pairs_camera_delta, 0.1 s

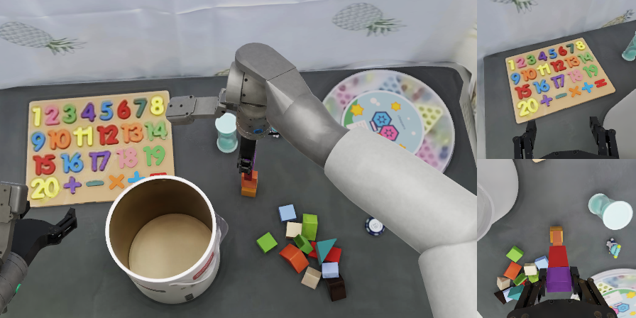R 16 -2 1062, -3 39 92, 17 -91 39, 31. L -319 87 995, 13 -50 86, 99 15 -7, 72. Camera 1149, 0 -38 -92

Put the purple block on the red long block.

R: position x=-1 y=-1 z=+0 grip=+13
